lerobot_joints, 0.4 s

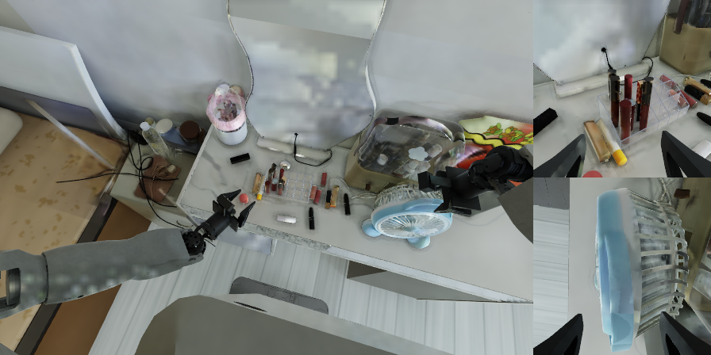R joints -22 -57 42 103 25 -24 80, 480 -305 271, -3 9 -100, 99 13 -1, 59. L joints -3 56 -60 -96 36 -31 -21, 389 207 147, 87 -44 -21, -45 -89 0, 59. Torso joints -67. Base. Head 15 66. Camera 142 72 931, 39 10 -92, 26 -96 0
{"right_j1.pos": -21.6, "right_j2.pos": -57.1, "right_j3.pos": 41.6, "right_j4.pos": 102.6, "right_j5.pos": 24.8, "right_j6.pos": -24.1, "right_j7.pos": 80.3, "right_grip.pos": 65, "left_j1.pos": -3.2, "left_j2.pos": 55.5, "left_j3.pos": -59.7, "left_j4.pos": -95.5, "left_j5.pos": 35.7, "left_j6.pos": -31.5, "left_j7.pos": -20.7, "left_grip.pos": 66, "t1.pos": -67.1, "forward.pos": 0.0, "left.pos": 0.0, "turn_left.pos": 0.0, "pan.pos": 15.2, "tilt.pos": 66.0}

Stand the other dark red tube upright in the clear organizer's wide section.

{"right_j1.pos": -22.1, "right_j2.pos": -60.3, "right_j3.pos": 39.3, "right_j4.pos": 107.3, "right_j5.pos": 20.5, "right_j6.pos": -27.7, "right_j7.pos": 81.0, "right_grip.pos": 67, "left_j1.pos": -3.2, "left_j2.pos": 55.5, "left_j3.pos": -59.7, "left_j4.pos": -95.5, "left_j5.pos": 35.7, "left_j6.pos": -31.5, "left_j7.pos": -20.7, "left_grip.pos": 67, "t1.pos": -67.1, "forward.pos": -0.2, "left.pos": 0.1, "turn_left.pos": 0.0, "pan.pos": 15.3, "tilt.pos": 66.1}
